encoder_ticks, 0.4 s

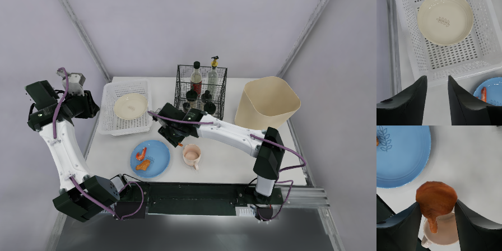R joints 62 108 97 -48 4 5, 215 85 155, 30 41 -86, 83 -56 2, 41. L joints 35 66 75 -50 33 25, 286 410 290, 83 -7 -56, -8 -100 0, 26. Camera -123 10 837, 51 2 -86, 2 -100 -1
2755,3282,3148,1497,2089,2105,41,2446,2804,2903,1478,2420,2329,26

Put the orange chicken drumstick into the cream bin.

2634,3080,3091,1395,2213,2225,0,2446,2804,2903,1478,2420,2329,26
